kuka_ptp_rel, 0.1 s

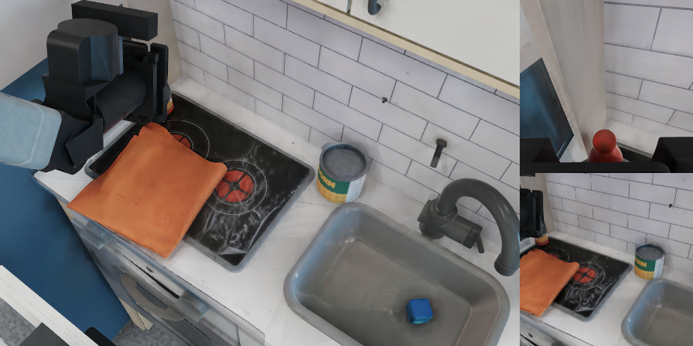R joints 16 101 43 33 -4 -2, 435 137 113, 85 32 -42, 35 -94 0, 30. Camera 113 -278 638, 46 33 -82, 58 -81 0

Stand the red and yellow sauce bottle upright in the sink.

PTP_REL {A1 -0.13, A2 -1.50, A3 0.35, A4 -1.63, A5 -0.06, A6 -0.04}
GRIP(21.5)
